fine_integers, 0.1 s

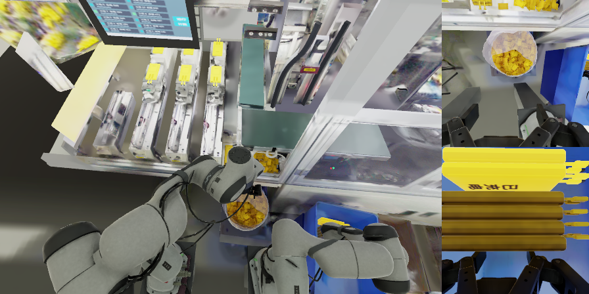R 171 -696 -276, 22 -5 -97, -16 -99 2, 65. L 238 -92 280, -2 -14 -99, -5 -99 14, 88. Camera -86 3 1206, 52 2 -85, 6 -100 2
17147,-69574,-27627,30774,-2444,3437,6498,23836,-9219,27997,29979,-803,-177,8795

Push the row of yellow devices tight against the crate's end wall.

19058,-69648,-28227,30940,-2728,3558,6499,23848,-9240,28004,29978,-803,-188,8794
